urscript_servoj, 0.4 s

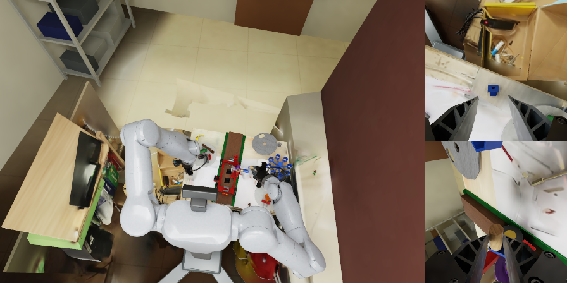R joints 63 39 -90 -112 156 4 -29, 392 -239 89, 66 43 -61, -70 7 -71, 15. L joints -21 -78 63 -101 73 -37 2, 354 118 64, -2 8 -100, 93 38 1, 36. Camera -155 -47 1355, 48 3 -88, 10 -99 2
servoj([1.0994, 0.6812, -1.5669, -1.9470, 2.7164, 0.0757, -0.5002]) # right
rq_move(208) # right
servoj([-0.3705, -1.3645, 1.0921, -1.7571, 1.2708, -0.6438, 0.0409]) # left
rq_move(144) # left

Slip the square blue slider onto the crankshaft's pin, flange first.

servoj([1.0400, 0.6683, -1.5173, -1.9978, 2.7297, 0.0655, -0.5018]) # right
rq_move(237) # right
rq_move(146) # left
